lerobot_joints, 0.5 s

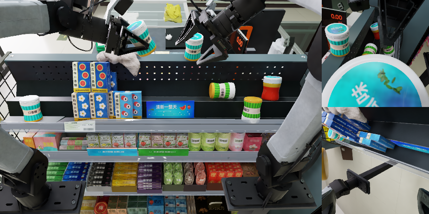R joints 12 89 85 -72 -43 18, 282 -101 239, 3 70 -71, 2 -71 -70, 84. L joints -20 79 62 -20 56 23, 285 26 265, 13 -93 -34, -97 -19 14, 49. Camera -244 -3 551, 71 -3 -70, -3 -100 1
{"right_j1.pos": 12.2, "right_j2.pos": 89.3, "right_j3.pos": 85.1, "right_j4.pos": -71.7, "right_j5.pos": -43.1, "right_j6.pos": 17.7, "right_grip.pos": 86, "left_j1.pos": -20.3, "left_j2.pos": 79.0, "left_j3.pos": 61.6, "left_j4.pos": -19.8, "left_j5.pos": 55.9, "left_j6.pos": 23.3, "left_grip.pos": 50}

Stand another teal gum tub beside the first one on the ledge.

{"right_j1.pos": 5.5, "right_j2.pos": 82.1, "right_j3.pos": 75.5, "right_j4.pos": -72.8, "right_j5.pos": -27.2, "right_j6.pos": 9.5, "right_grip.pos": 79, "left_j1.pos": -24.8, "left_j2.pos": 91.5, "left_j3.pos": 75.9, "left_j4.pos": -29.8, "left_j5.pos": 43.9, "left_j6.pos": 28.7, "left_grip.pos": 39}
